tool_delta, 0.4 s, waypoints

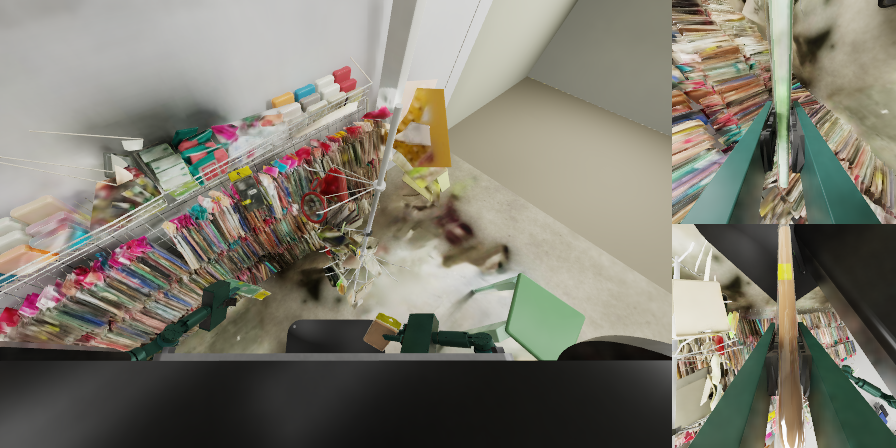R 186 902 80, -74 67 11, -43 -34 -83, 11. L -413 950 247, 18 78 60, -19 63 -75, 11. Base. Camera 1590, 0 86 51, 100 0 0

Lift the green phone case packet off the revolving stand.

R500500500500500500489 L500500500500500500489 B501520515
